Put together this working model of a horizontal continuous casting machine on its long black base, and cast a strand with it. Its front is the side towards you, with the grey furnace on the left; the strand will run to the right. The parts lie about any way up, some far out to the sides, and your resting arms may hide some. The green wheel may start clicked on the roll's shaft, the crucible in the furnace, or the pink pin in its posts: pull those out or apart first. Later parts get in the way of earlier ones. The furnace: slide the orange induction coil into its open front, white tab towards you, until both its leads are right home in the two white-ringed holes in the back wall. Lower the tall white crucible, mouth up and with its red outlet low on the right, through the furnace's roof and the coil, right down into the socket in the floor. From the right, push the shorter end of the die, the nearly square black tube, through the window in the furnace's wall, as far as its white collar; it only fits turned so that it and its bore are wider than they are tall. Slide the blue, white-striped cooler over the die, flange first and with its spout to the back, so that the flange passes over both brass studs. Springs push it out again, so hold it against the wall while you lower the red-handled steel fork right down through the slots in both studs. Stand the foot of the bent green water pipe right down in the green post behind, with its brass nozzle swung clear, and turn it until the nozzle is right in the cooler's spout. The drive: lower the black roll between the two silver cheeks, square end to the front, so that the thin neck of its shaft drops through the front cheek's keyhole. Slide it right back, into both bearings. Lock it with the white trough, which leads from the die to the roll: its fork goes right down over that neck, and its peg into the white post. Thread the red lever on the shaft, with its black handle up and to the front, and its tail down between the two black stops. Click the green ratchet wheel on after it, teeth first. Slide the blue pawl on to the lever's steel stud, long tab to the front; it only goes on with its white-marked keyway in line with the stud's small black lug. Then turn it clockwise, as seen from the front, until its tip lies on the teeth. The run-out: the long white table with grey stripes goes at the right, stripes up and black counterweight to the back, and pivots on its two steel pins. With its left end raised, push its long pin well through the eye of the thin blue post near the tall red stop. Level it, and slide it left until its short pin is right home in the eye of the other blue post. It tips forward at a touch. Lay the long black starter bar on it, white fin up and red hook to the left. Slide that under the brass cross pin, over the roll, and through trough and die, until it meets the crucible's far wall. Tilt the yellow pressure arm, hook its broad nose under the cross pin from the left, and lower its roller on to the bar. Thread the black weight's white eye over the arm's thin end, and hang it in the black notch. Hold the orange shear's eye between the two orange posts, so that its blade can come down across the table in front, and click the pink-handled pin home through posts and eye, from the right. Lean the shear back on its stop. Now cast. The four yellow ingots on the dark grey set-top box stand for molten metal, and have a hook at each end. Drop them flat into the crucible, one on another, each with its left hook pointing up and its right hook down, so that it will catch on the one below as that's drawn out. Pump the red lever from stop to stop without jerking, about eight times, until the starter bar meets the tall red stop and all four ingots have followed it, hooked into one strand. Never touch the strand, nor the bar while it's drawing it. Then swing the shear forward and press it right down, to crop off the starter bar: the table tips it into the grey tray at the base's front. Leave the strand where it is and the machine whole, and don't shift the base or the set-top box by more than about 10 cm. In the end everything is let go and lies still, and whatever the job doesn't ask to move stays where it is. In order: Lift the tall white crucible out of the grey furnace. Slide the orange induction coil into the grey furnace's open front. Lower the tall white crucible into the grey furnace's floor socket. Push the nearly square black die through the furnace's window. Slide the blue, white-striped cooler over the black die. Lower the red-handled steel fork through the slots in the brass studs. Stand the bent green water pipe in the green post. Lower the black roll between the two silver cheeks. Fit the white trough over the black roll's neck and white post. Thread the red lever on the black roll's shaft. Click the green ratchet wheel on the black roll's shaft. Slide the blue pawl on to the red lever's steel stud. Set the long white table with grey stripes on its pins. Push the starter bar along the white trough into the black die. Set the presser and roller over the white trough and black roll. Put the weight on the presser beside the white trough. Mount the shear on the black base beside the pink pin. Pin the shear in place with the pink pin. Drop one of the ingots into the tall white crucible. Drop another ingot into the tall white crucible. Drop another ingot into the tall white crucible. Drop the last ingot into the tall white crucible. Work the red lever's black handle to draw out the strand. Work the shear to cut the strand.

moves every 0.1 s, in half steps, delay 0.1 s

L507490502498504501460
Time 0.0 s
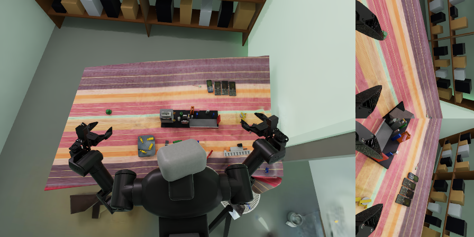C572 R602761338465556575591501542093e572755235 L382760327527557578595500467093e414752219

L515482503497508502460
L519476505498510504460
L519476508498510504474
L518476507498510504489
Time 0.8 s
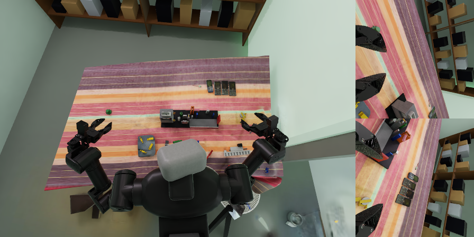C572 R602761338465556575591501542093e572755235 L388752329533560573590502457046e405748220

L522478506498512504500
L520476507498512504500
L522476506498512504500
L522476506498512504500
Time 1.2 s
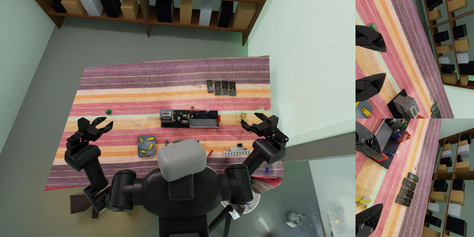C572 R602761338465556575591501542093e572755235 L392748330537562569587504450046e400745222

L519480505498510501500e467476503
L520482507500510503500e467476503
L519486505496510505500
L525486506496510505500
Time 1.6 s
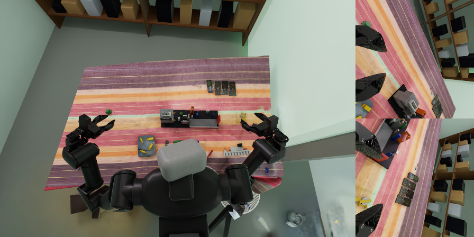C572 R602761338465556575591501542093e572755235 L396745331541563566583505444046e394741223

L529486508498512504500
L530486507498512504500
L528486507497512502500
L519488505498510501500
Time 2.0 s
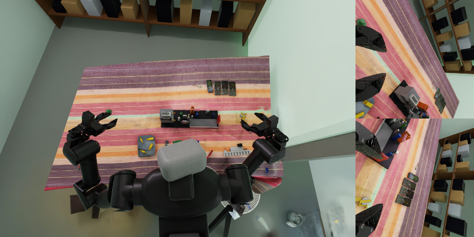C572 R602761338465556575591501542093e572755235 L401742332544566561578506438046e390738226

L519494505500508503500e479480506
L525498506498510504500e478480507
L528498507496510505500
L530496507497510502500
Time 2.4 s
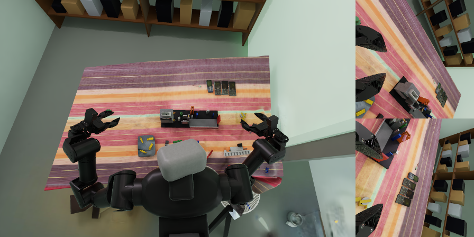C572 R602761338465556575591501542093e572755235 L406741333546567558574507433046e386734228

L530496507497512502500
L530496507498512504500
L523498507498510504500
L526500508497510502500
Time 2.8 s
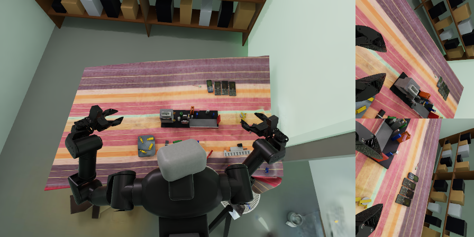C572 R602761338465556575591501542093e572755235 L411740335549569553568507427046e384732232

L526500508497510502500
L529500508497510502500
L529500508498510504500
L529502508498510504500
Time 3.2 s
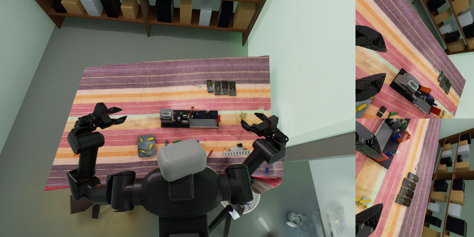C572 R602761338465556575591501542093e572755235 L417740336551571548563507423046e382729236

L529502508497510502500
L529500508497510502500
L527500509498508504500
L527500509498508504500
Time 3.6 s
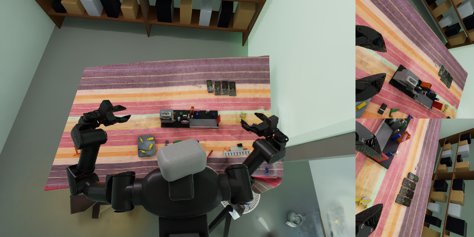C572 R602761338465556575591501542093e572755235 L423740338553573543557507418046e381727241

L529502508497510502500
L528502507497510502500
L529500508498510504500
L529500508498510504500
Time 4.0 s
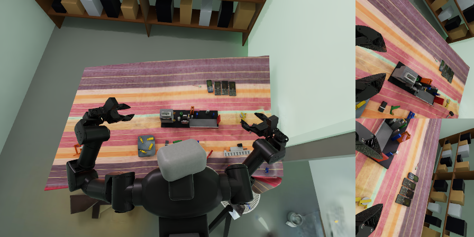C572 R602761338465556575591501542093e572755235 L429740339554575539551507415046e380725246

L529502508497510502500
L518502507498506501500
L518502507498508501500
L523504507498510504500
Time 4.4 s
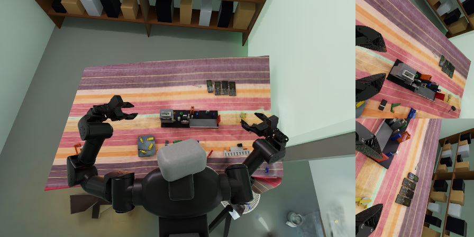C572 R602761338465556575591501542093e572755235 L433740341555576534546507411046e380723250

L528504507498510504500
L528504507497510502500
L528504507497510502500
L529506508498510504500
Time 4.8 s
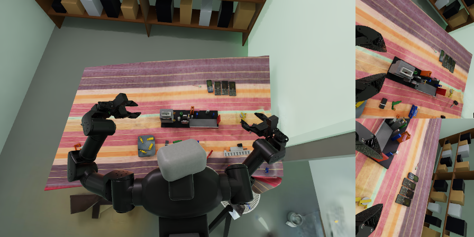C572 R602761338465556575591501542093e572755235 L439741342555578529540506408046e380721255

L529504508498510504500
L526510508497510502500
L523514507498510504500
L523518507498510504500e503490520
